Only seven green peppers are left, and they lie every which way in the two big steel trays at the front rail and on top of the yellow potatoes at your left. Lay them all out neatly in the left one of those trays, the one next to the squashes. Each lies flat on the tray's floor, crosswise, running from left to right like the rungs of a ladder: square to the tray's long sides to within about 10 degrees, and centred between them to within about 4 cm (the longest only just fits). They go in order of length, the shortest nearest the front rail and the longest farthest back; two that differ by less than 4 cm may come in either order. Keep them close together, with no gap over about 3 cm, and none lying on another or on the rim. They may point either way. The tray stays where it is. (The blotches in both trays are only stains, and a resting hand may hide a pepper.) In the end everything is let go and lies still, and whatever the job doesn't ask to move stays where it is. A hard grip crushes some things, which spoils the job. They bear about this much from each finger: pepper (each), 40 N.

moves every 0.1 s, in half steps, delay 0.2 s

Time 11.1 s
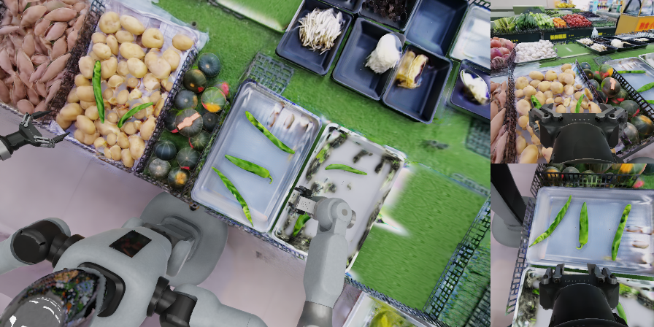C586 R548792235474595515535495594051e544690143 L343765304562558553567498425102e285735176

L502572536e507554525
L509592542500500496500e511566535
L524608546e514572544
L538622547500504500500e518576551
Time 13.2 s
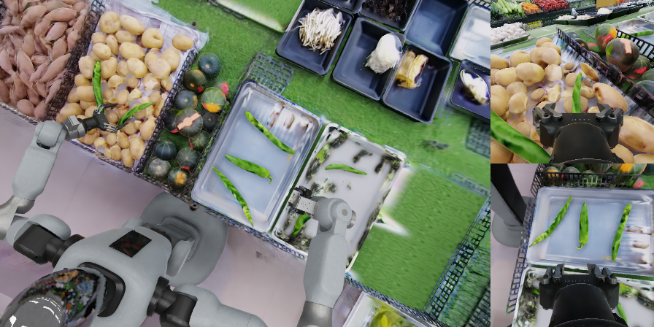C586 R548792235474595515535495594051e544690143 L373827325566562542549507413074e296769208

L503510503498500505484
L505508502498500505492
L505508502
L506506504499500503500
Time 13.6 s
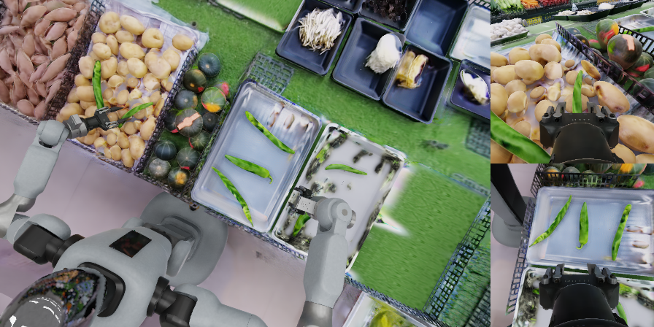C586 R548792235474595515535495594051e544690143 L374829326564565541549507413046e296769209

L503510503498498505500
L503508503
L507506501499500503500
L505506502497500503500e491488515
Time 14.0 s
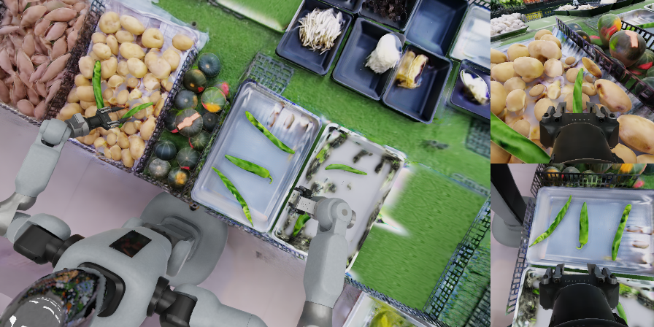C586 R548792235474595515535495594051e544690143 L374831326562567541550507414046e296769211

L503508501e490486517
L503510501498500505500
L502514499
L505508502498500505500
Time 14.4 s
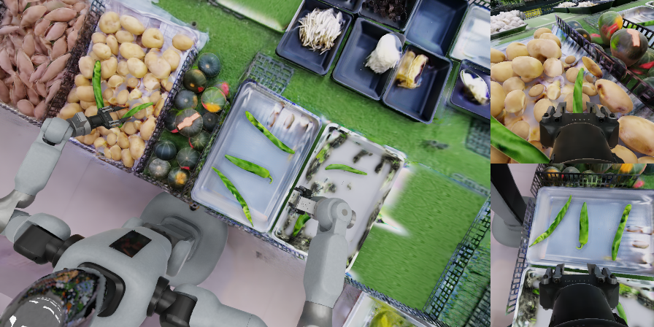C586 R548792235474595515535495594051e544690143 L375833327560569540550507414046e295768213

L503508503
L505506502
L503508501
L503510503e492490512
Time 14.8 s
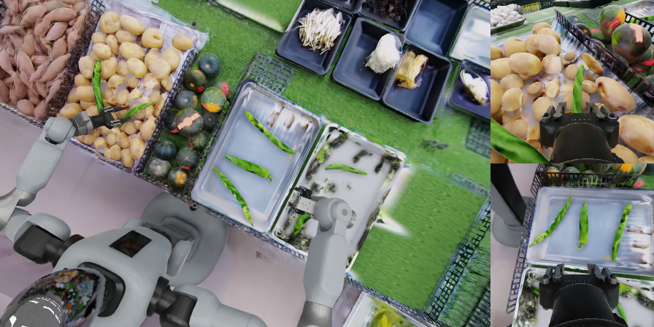C586 R548792235474595515535495594051e544690143 L376834327559571540550507414046e295768215

L503510503e493488514
L502512499499500503500
L504512498
L505510502
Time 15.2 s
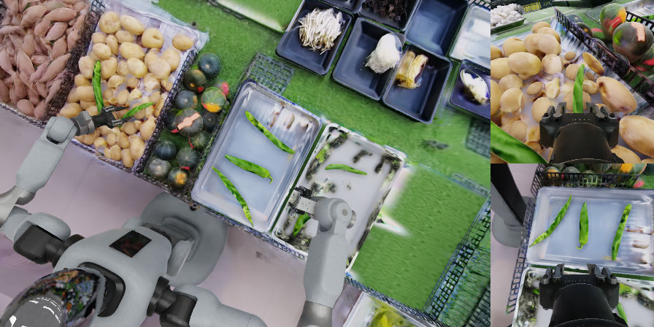C586 R548792235474595515535495594051e544690143 L376836327558571540550507414046e294767217

L501508502
L500504500
hold
hold
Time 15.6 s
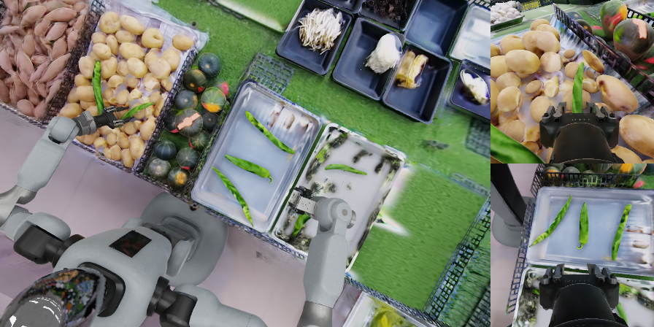C586 R548792235474595515535495594051e544690143 L376837328558571539550507414046e295767217

hold
L502502499500500500460
L502502499500500500460
L502502499500500500466
L500502500500500500479
